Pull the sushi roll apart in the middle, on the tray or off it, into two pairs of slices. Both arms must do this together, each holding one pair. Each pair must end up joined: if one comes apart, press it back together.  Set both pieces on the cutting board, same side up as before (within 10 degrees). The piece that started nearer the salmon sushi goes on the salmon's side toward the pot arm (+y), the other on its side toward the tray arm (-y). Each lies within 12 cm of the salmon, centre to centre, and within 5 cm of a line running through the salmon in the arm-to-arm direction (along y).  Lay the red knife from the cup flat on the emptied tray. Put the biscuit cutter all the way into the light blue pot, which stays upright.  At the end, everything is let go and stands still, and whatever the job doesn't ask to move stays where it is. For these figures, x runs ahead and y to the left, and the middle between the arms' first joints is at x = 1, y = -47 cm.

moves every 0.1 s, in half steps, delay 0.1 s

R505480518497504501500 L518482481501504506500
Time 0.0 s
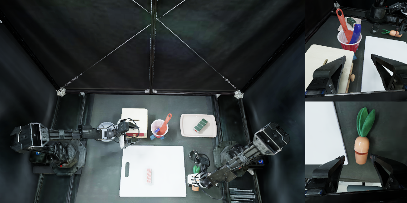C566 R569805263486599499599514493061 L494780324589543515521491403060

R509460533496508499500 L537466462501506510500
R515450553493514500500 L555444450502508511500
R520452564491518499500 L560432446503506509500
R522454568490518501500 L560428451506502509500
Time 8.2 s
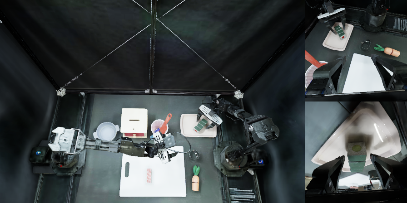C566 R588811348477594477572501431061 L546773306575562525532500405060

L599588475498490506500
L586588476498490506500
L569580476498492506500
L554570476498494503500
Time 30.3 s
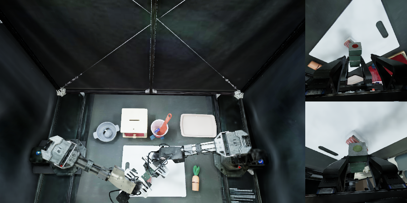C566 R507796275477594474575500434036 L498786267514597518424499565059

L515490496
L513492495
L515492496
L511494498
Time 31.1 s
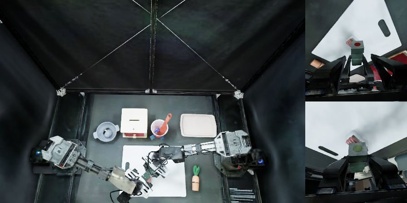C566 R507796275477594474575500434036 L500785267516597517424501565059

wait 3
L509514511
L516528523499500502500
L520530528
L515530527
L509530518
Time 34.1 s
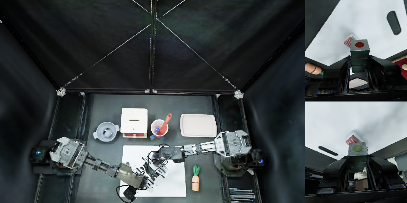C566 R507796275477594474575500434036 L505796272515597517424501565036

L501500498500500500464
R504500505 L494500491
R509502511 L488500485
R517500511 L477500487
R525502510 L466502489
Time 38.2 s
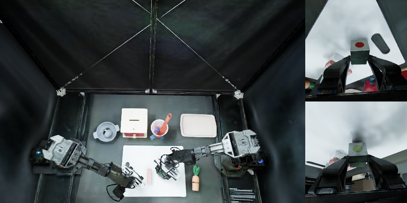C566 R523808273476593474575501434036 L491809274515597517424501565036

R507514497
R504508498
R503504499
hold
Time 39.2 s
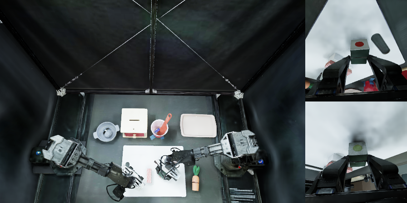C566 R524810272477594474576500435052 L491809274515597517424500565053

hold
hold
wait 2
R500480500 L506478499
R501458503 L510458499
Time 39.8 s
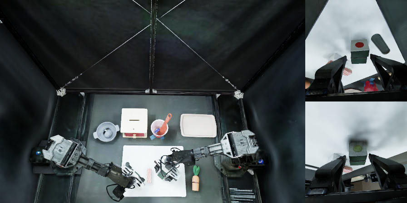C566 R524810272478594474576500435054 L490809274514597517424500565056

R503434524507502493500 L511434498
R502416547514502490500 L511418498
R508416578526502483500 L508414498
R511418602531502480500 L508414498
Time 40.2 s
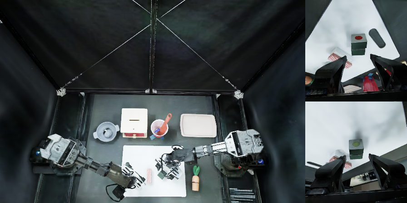C566 R527800278486597481576498435054 L491799274513598518424498565056

R513418613533502476500 L487416523
R517418615534502475500 L465416544
R517416615536504476500 L450418563
R518418613536504476500 L443426575
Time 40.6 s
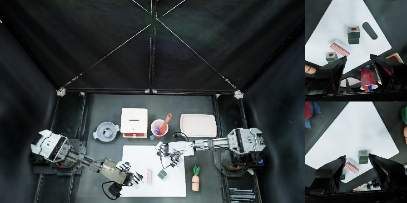C566 R531788296504600501577498436054 L487786278515597517425500566056

R518420613536504476500 L441430576
R520424614535504473500 L440434575
R501424614535504473500 L440434575
R485424613535504473500 L438434574
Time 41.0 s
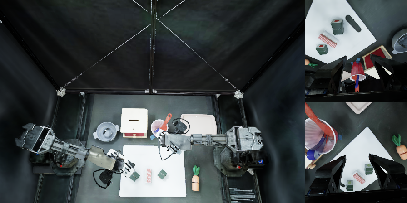C566 R534776314520596521576498435054 L477774291516597517425501566056

R465422609536504476500 L437434576
R456422608536504476500 L435436575
R457428596532504478500 L441444566
R463432588528504480500 L448452559
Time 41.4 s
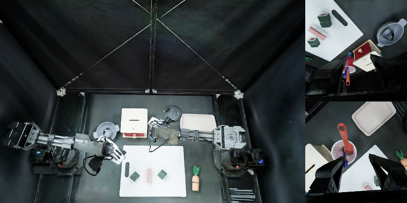C566 R527765331535585539577497436054 L467762303516597517425501566056

R478452558518506491500 L468472536
R493470532511506498500 L486486517
R500482514505504503500 L499496504
R501484510505504503500 L502498504
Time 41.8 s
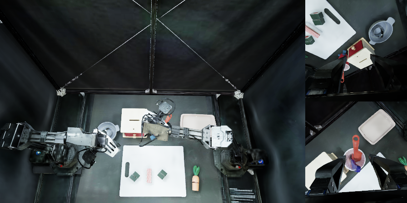C566 R524761337541580544576497435054 L463759307515597517424500566056

R502484508505504503500 L502498504
R502486508 L502496504
R503490507 L503496502
R501490506 L502500501
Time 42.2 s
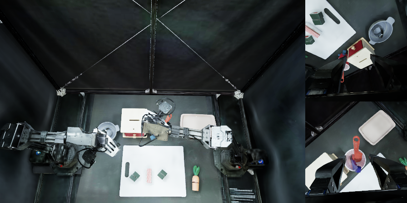C566 R524760338541580545576498435054 L463758307515597517425501566056

R501492503
R502494501
R502496501
R502496501
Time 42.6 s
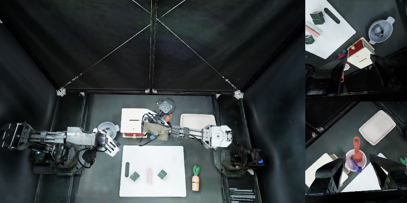C566 R524760338541580545575499434054 L463758307516597517425501566056

hold
hold
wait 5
R503512507
R510544524497500501500
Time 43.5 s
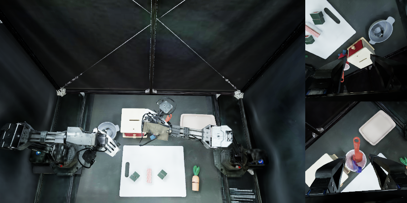C566 R524759339540580545575500434054 L463758307516597517425501566056

R524586540493500500500
R540612548491502499500
R547612541491504499500
R541586525493504500500
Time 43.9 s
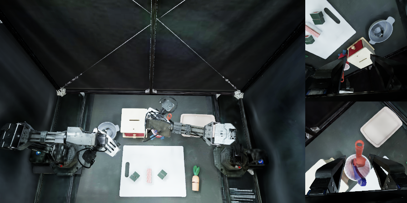C566 R530775346540582542574498433054 L463758307516597517425501566056

R522548510
R510520499
R505510496
R505508496
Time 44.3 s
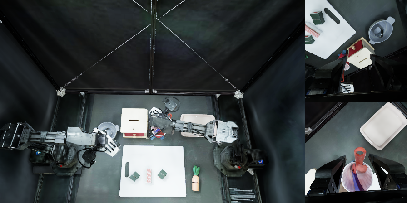C566 R532780348540583540573497432054 L463758307515597517425501566056

R505508496
R502508497
R501504498
hold
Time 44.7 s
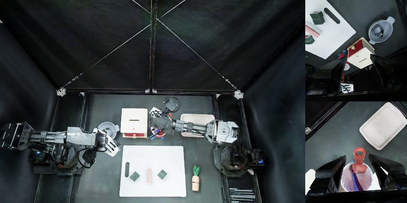C566 R533781348540583540573497432054 L463758307515597517425501566056

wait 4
R500502500500498500460
R500502500500498500460
R500500500500500500460
R501500498500500500478
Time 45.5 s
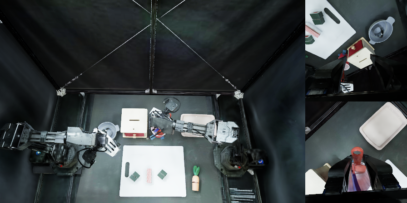C566 R533781348540583540573497432023 L463758307515597517425501566056

R500500500501500498478
R498500499500500500478
R505486503
R509472511
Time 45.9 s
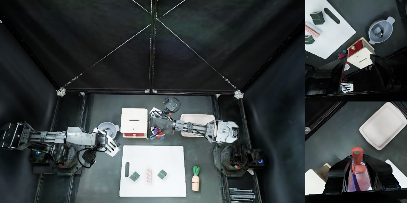C566 R533781348540583540573497432023 L463758307515597517425501566056

R520444523
R525424534
R533406548
R535398552
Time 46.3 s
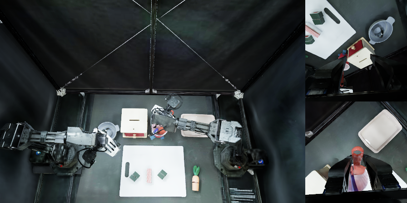C566 R537771351541582539574495433023 L463758307515597517425501566056

R540396548
R544400542
R551416527
R557432516
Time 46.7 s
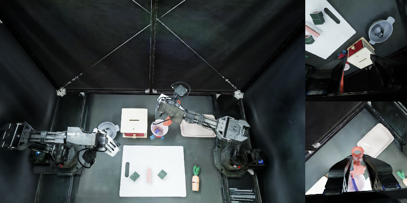C566 R545755358541582539574496433023 L463758307515597517425501566056

R536460507
R518482505
R506498502
R505498503
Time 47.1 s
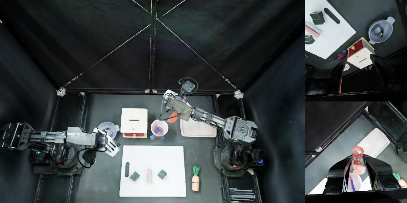C566 R549750358540583540574497432023 L463758307515597517425501566056

R502498504
R502498504
R502498504
R502500504
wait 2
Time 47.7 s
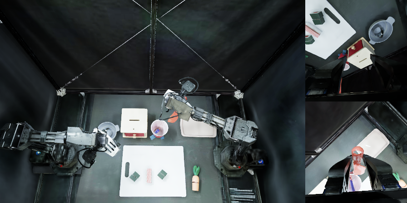C566 R549750359540582540574497432023 L463758307515597517425501566056

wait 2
R503508502496498499490
R517532511487496498490
R535568523471494500490
R558602532456494504490
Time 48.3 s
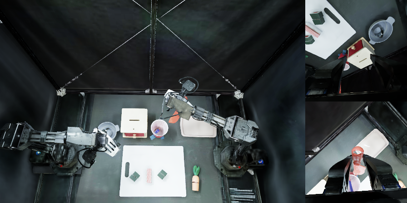C566 R552755360540585535576491435023 L463758307515597517425501566056

R579626529444498511490
R593644516439502522490
R599650499439510534490
R597646481443518546490
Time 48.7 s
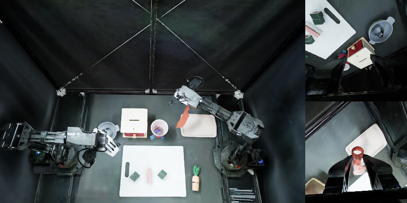C566 R568779365530595503579477443023 L463758307515597517425501566056

R593636466450528553490
R583620459463538559490
R571604459475546558490
R562586462487552552490
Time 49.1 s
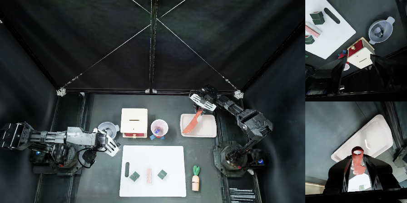C566 R585801360495597477574488433023 L463758307515597517425501566056

R551570467497554541490
R543556471500550532490
R533542476502540523490
R521528483500528514490
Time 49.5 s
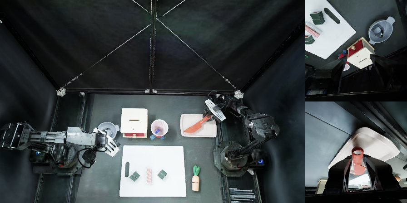C566 R595811356469593483553502415022 L463758307515597517425501566056

R507516490498516506490
R497508493498506503490
R496506492
R496506492
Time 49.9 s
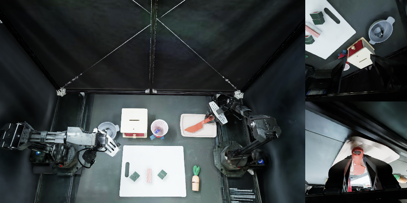C566 R596812356466593486548504413022 L463758307515597517425501566056

R494506494
R496506495
R496504495
R499506494
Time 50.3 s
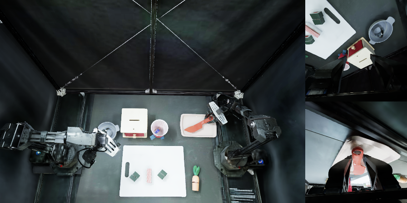C566 R596812356465593486548505412022 L463758307515597517425501566056

R499504497
R499504497
hold
hold
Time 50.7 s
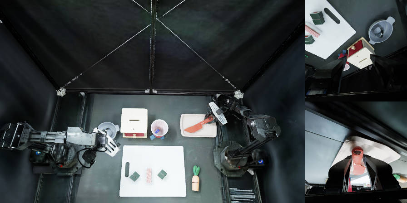C566 R596813355465592485548504412022 L463758307515597517425501566056

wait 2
R500502500500496500490
R501502498498490499490
R502502501500492500490
hold
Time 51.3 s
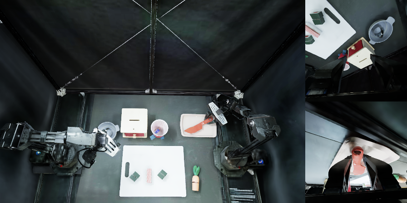C566 R596813355465592483550503413022 L463758307515597517425501566056

R499500504
R499498504
hold
R499498504
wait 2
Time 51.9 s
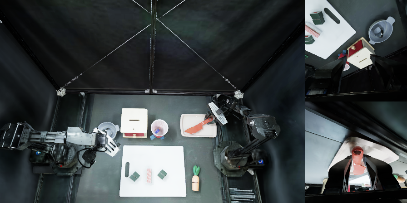C566 R596813355465592483551503414022 L463758307515597517425501566056

hold
hold
R499500502500500500514
R499500502500500500512
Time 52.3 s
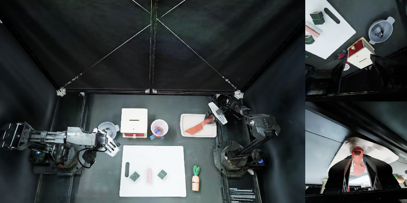C566 R596813355466592483551503414023 L463758307515597517425501566056

R499500502500500500510
hold
hold
hold
